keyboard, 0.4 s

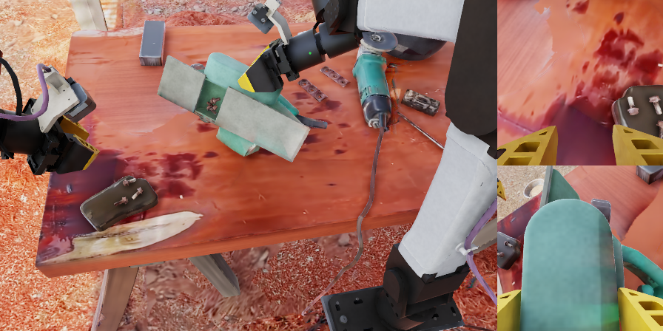R 38 409 504, -82 58 5, 28 32 91, 63. L -226 465 369, 58 69 43, 59 0 -81, 36. Camera 557, 7 80 59, 100 -9 0

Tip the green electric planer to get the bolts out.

R> a26 f4 s29 i12 q1 l11 x40 L> x1
